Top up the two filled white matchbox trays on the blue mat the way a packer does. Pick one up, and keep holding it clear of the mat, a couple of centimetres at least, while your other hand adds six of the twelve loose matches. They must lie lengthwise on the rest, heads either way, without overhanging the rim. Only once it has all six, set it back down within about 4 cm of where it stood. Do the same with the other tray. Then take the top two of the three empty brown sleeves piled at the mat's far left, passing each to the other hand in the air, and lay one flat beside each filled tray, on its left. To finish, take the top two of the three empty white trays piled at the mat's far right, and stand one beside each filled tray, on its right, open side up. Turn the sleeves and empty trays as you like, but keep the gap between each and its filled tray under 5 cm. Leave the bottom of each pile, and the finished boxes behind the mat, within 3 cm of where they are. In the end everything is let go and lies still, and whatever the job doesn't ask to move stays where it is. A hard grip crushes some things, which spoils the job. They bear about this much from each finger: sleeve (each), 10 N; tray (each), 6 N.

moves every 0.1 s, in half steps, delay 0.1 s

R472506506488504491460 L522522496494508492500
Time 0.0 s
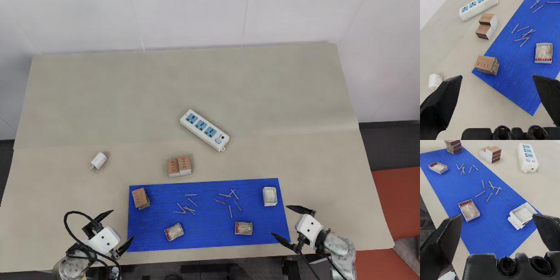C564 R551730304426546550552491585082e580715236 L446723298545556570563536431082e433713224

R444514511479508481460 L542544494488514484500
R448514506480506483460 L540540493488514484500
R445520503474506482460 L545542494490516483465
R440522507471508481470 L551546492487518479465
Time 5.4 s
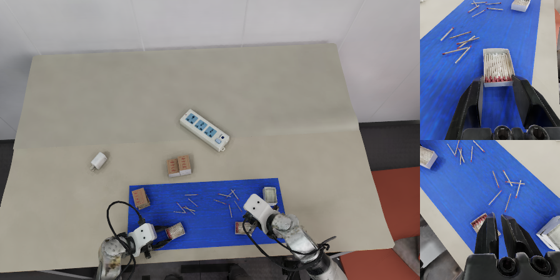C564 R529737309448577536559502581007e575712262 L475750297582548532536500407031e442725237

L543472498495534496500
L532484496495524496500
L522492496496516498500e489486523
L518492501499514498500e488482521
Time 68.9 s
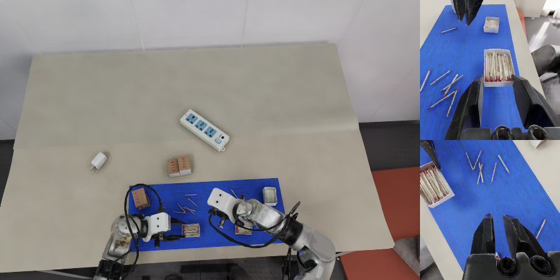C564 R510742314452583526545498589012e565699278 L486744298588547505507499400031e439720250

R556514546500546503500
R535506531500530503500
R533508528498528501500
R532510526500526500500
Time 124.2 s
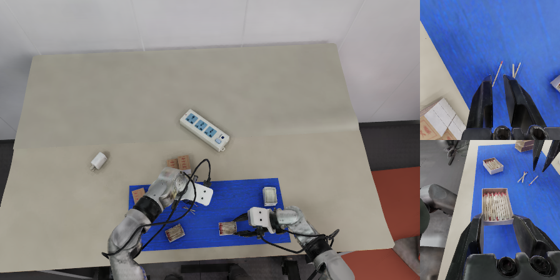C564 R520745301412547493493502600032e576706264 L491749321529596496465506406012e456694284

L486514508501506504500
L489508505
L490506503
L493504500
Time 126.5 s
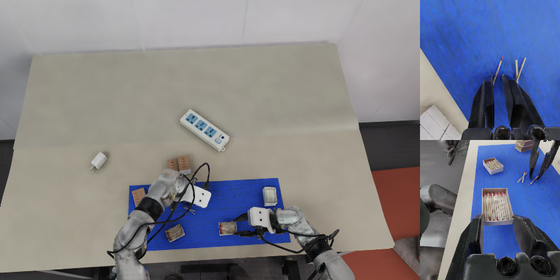C564 R520745301412547493493502600032e576706264 L489755321526596495462505408009e459698284

L499512498500500500495
L500512497500500500495
L500510497
L500510497
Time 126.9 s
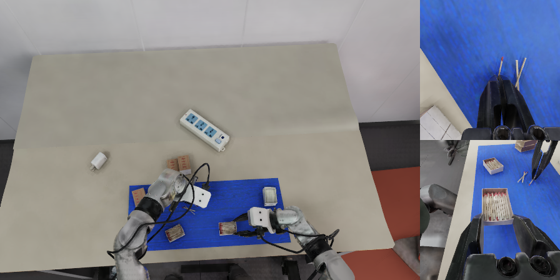C564 R520745301412547493493502600032e576706264 L489755321527596495461506408001e459698284

L500512497
L500512497500498503509
L500510497
L499510496
L498512497
L499512496
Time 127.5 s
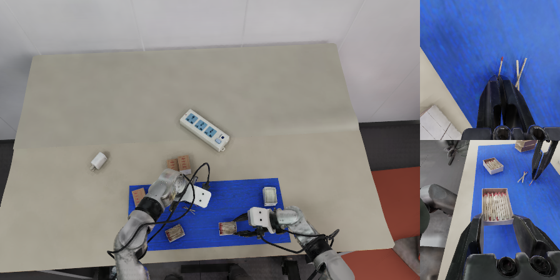C564 R520745301412547493493502600032e576706264 L489755321527596495462506408001e459698284

L498510497
L499510496
L505486496499494498500
L509460496499488496500
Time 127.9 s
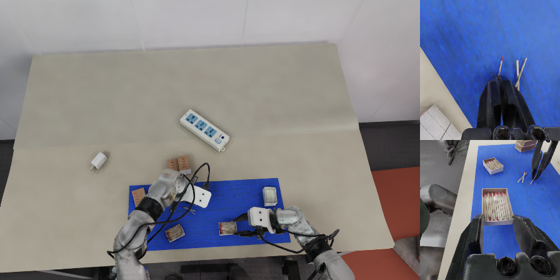C564 R520745301412547493493502600032e576706264 L489755321526596496462506407001e458697284

L523444488499476488500
L544434485500466480500
L556442479501458477500
L563448474499456476500
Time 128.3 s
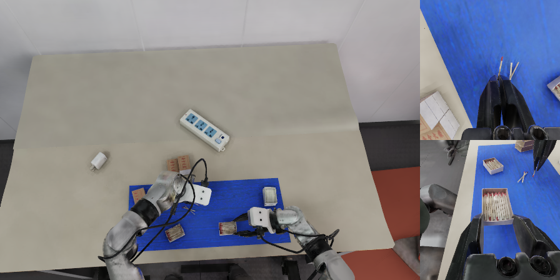C564 R520745301412547493493502600032e576706264 L491748320530595500478507403001e453694282

L565456470501456477500
L564460468499458478500
L561470468497460480500
L554476473499466481500
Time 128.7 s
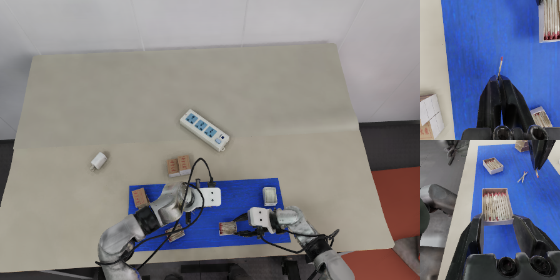C564 R520745301412547493493502600032e576706264 L501742315540591510505509401001e451693281

L545480477500472483500
L529482486500484490500
L526484488501486492500
L525490489501488492500e514528499
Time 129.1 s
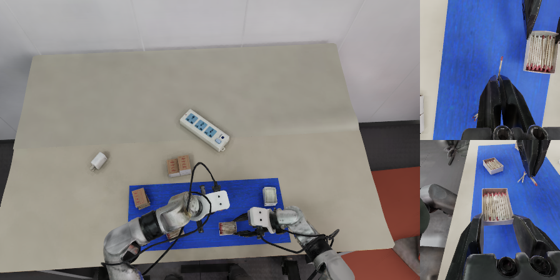C564 R520745301412547493493502600032e576706264 L507741312543589516521507403001e453698281

L525490487500488490500
L521488492503488490500
L520488493504488492500
L522490489501490492500
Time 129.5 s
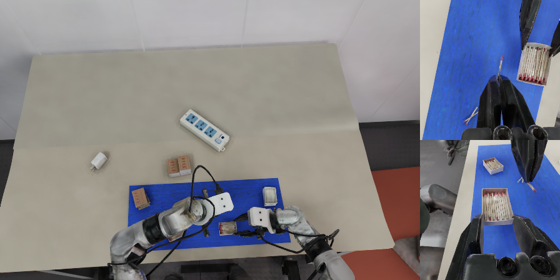C564 R520745301412547493493502600032e576706264 L510741310545587520529507405001e455702281

L520490490501492492500e510512500
L515490494501494494500e503500500
L511492492
L509492496
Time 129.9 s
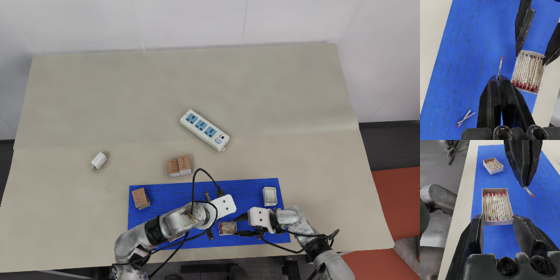C564 R520745301412547493493502600032e576706264 L512740309545586523534506406001e457705281

L508494497
L507494500
L507492500
L506494498
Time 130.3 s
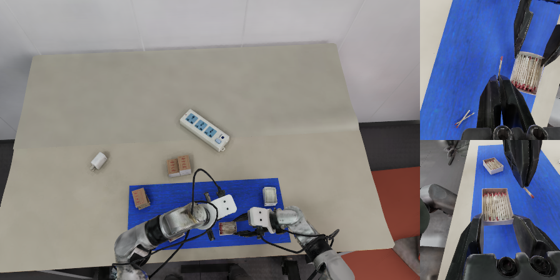C564 R520745301412547492493502600032e576706264 L513740308546586523535506406001e457705281

L504496499
L503496500
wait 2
L507500485500506500500
L510502473500510500500
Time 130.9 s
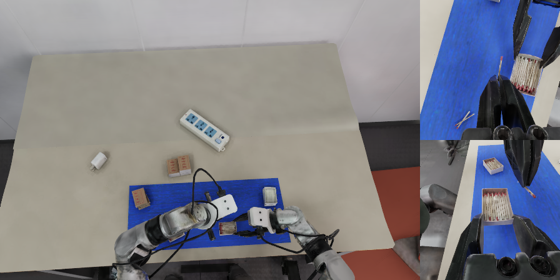C564 R520745301412547492493502600032e576706264 L513739308547586523534506406001e457705281

L510502466498510501500
L506506471498508501500
L502508476498506501500e491490502
L501510482e488484501
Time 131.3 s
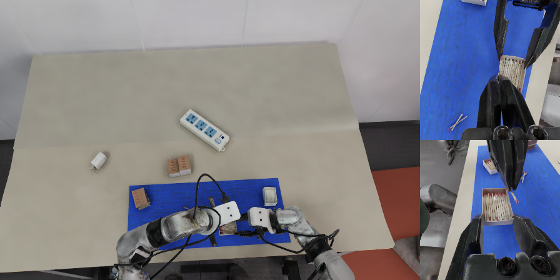C564 R520745301412547492493502600032e576706264 L515739304548585520529507405001e457705281

L502512479497506502500
L506512478497506502500
L501514487498504504500
L502516489500504503500
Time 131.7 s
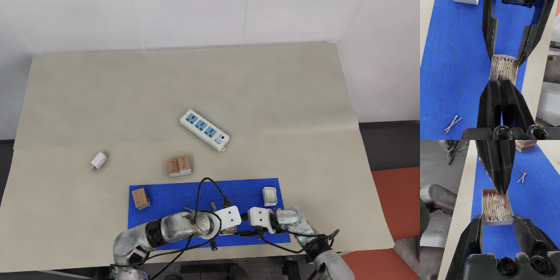C564 R520745301412547492493502600032e576706264 L516740301548586519526506404001e456704281

L498516491498504501514e491490502
L499510496498502501507e491488502
L496508495
L499508496
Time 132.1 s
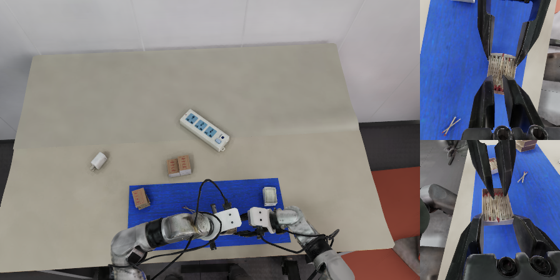C564 R520745301412547492493502600032e576706264 L516741300548586518524507403009e455702281

L496506498
L497506500
L497504500
L497504500
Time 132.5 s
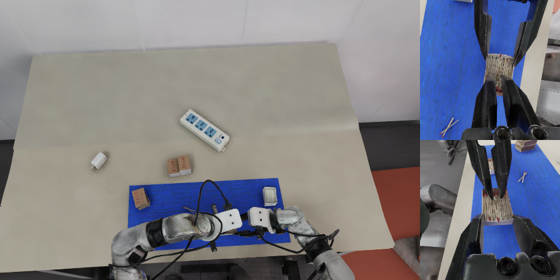C564 R520745301412547492493502600032e576706264 L516742300548586517524506403007e455702281

hold
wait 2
L481488511501508502500
L464476522501516504500
L442480540505526506500
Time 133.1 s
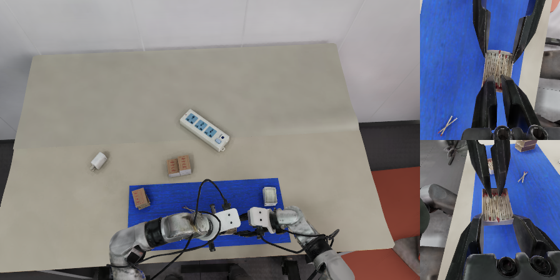C564 R520745301412547492493502600032e576706264 L514741300547587515523504403007e454700281

L440492539502534506500
L444504539503530508500
L446512537503532508500
L440516539503534508500
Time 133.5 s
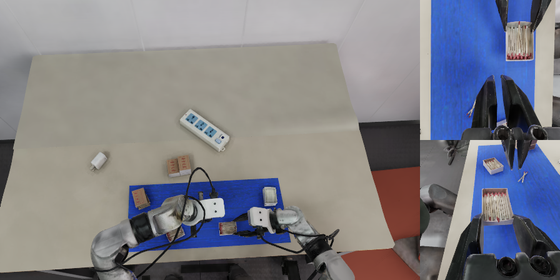C564 R520745301412547492493502600032e576706264 L504739306547588507506504400007e447692279

L441514541506530508500
L442518540506530508500
L444520536506530508500
L446522537506528508500
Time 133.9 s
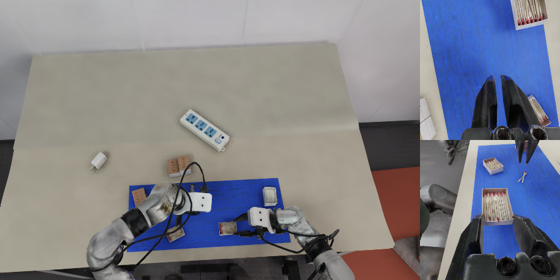C564 R520745301412547492493502600032e576706264 L495743312545589499488505401007e446691279

L462516523505520506500
L471518519504516505500
L475520513502514506500
L476522515502514506500
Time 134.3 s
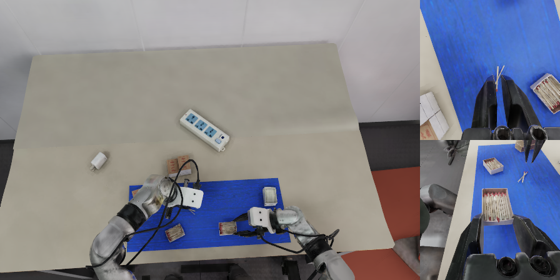C564 R520745301412547492493502600032e576706264 L489746316543590495476506403007e447693279

L477518512502512506500
L481514511502510503500
L482512509501508504500
L483512507501508504500
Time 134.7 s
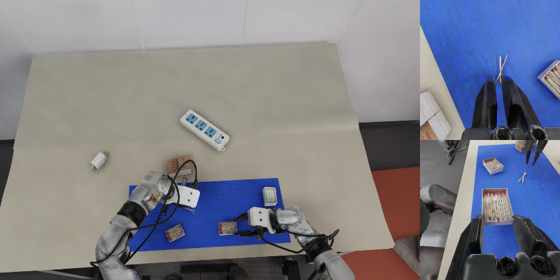C564 R520745301412547492493502600032e576706264 L486749317541591493469506405007e450695280

L483512507501508504500
L485512506501508504500
L488508507
L492504503
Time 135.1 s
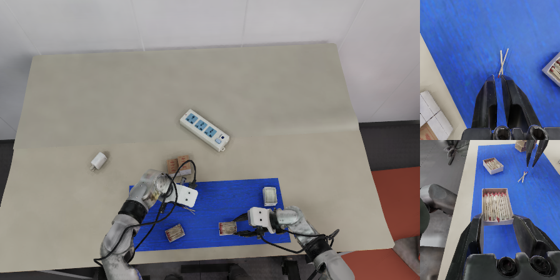C564 R520745301412547492493502600032e576706264 L484751318540591491465506407007e452696281

L493504500
L494502499
L496502501
L494500502
L496500501
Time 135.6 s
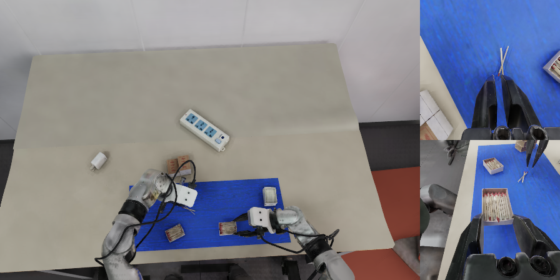C564 R520745301412547492493502600032e576706264 L484751319539592491464506407007e452697281

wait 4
L503508500
L506514498500502500500
L508514497
L504518495
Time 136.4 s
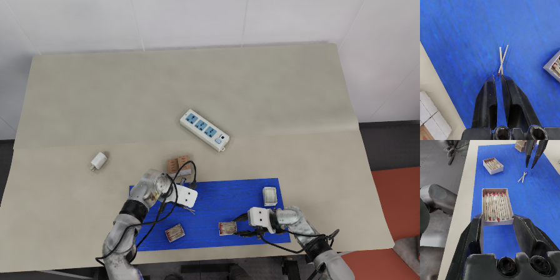C564 R520745301412547492493502600032e576706264 L484752318538592490463505407007e453697281

L502518496
L501520494
L499520496
L499518496
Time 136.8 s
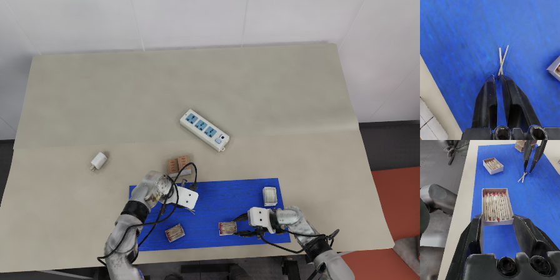C564 R520745301412547492493502600032e576706264 L484755318538592490463505407007e453698281

L499514496500500500495
L498514494500500500495
L498512494
L496512495
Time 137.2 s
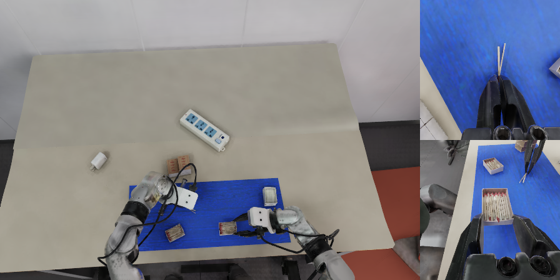C564 R520745301412547492493502600032e576706264 L484755318539592491463506407002e453699281

L496512495
L498512494
L498512494
L498512494
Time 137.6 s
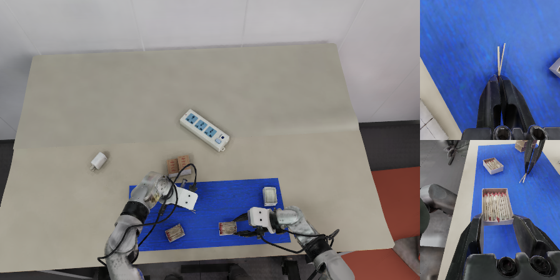C564 R520745301412547492493502600032e576706264 L484755318539592491462507408001e453699281

L498512494
L498512494
L498512494
L498512494
L498512494
L498512494
L498512494
L504488495497494500500
L511464495497488500500
L526448488496476498500
L546438488498466494500
L560446483500460493500
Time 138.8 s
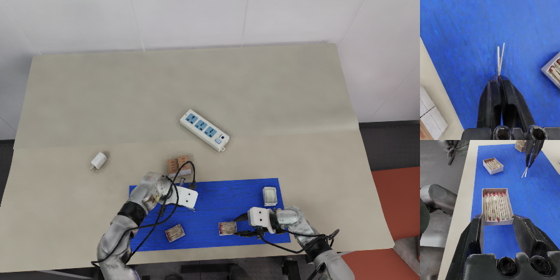C564 R520745301412547492493502600032e576706264 L484751318538593494472506404001e450695280

L565452480500458493500
L571460475500458493500
L569464476500456493500
L567472476498460494500
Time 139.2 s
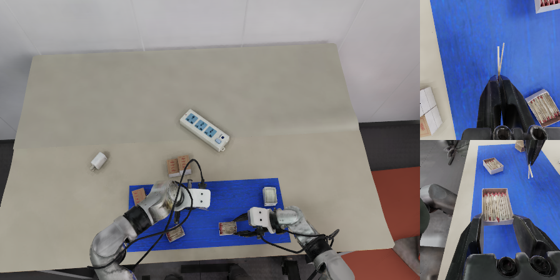C564 R520745301412547492493502600032e576706264 L494744314540592505497507400001e448692280

L561478478498466494500
L549480482501472494500e525526511
L531486487499484496500e516522505
L524486492501486494500
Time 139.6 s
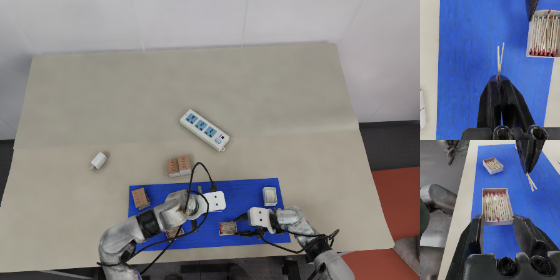C564 R520745301412547492493502600032e576706264 L503742311539591512517506402001e451694282

L524488495502486496500
L527490490501488494500
L523492491499488496500
L521492492499490496500
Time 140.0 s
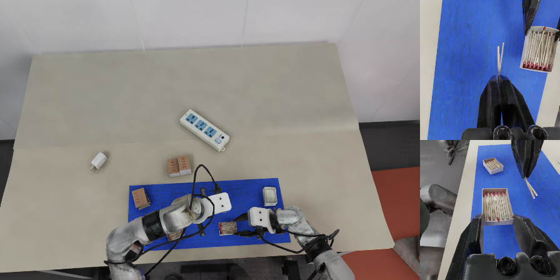C564 R520745301412547492493502600032e576706264 L506742310538591516525507403001e454698282

L520492490499490496500
L520492490501490494500
L518492491501494494500e507498502
L512490496e500488503
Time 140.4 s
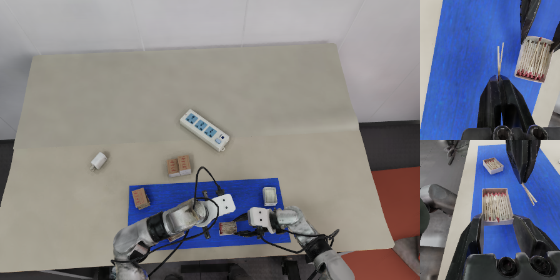C564 R520745301412547492493502600032e576706264 L509742309537591519531507405001e457701282

L509494496
L508498494
L508496497
L508496497
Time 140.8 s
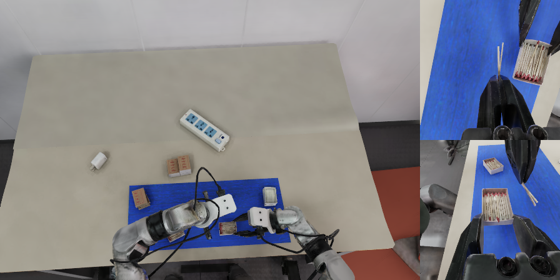C564 R520745301412547492493502600032e576706264 L510741308538591519532507405001e457699283

L506496498
L504496499
L503496500
L503496500
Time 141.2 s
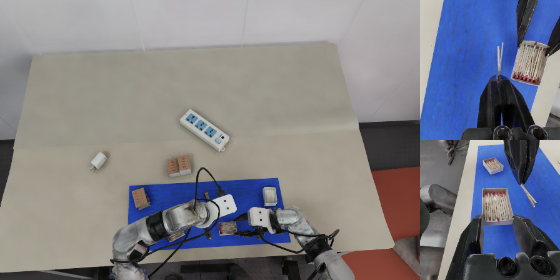C564 R520745301412547492493502600032e576706264 L510741308538590519532506405001e457699283

hold
hold
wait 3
L504500485498504501500
L505502474498508504500
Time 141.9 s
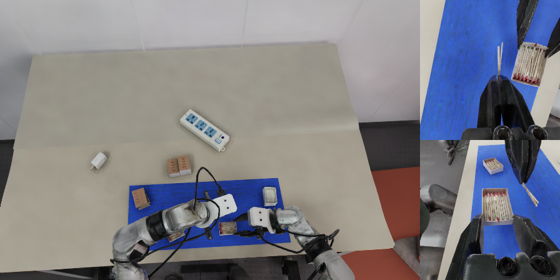C564 R520745301412547492493502600032e576706264 L510741308539590519531506405001e457699283

L506502468498510504500
L503506473498508504500
L503508478498506501500e493486500
L503510480498506501500e491482502
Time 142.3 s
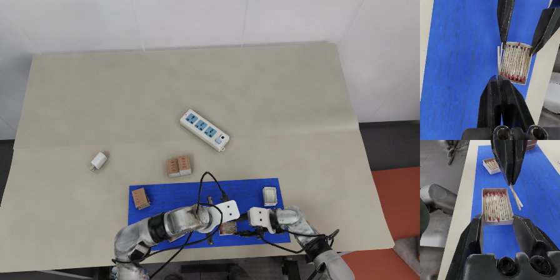C564 R520745301412547492493502600032e576706264 L512740304539591517526507404001e457700283

L502514476497506502500
L502514479497506502500
L499514486497506502500
L499518488497506502500e496488501
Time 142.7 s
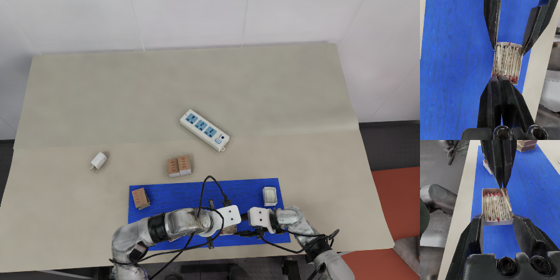C564 R520745301412547492493502600032e576706264 L512741301539591515523507403001e457698283

L498514494500502503508e496488501
L498510497500500503508
L498508494497500502506
L499506498
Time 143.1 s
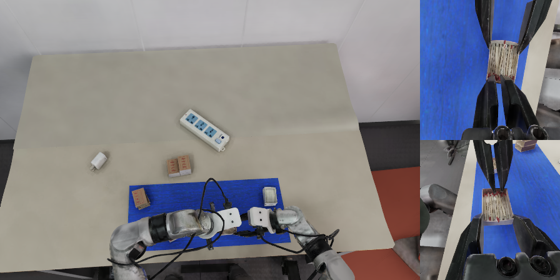C564 R520745301412547492493502600032e576706264 L512742300538591514521506402006e456696283

L497506500
L497506500
L498504501
L497502502
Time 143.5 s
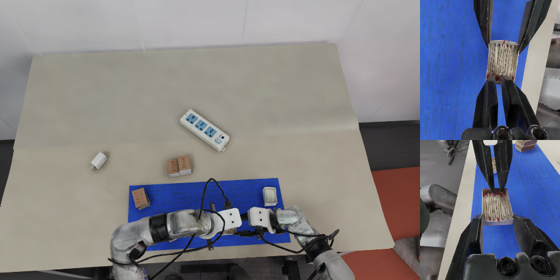C564 R520745301412547492493502600032e576706264 L512743300538591514521506402006e456696283

L498502501
hold
hold
hold
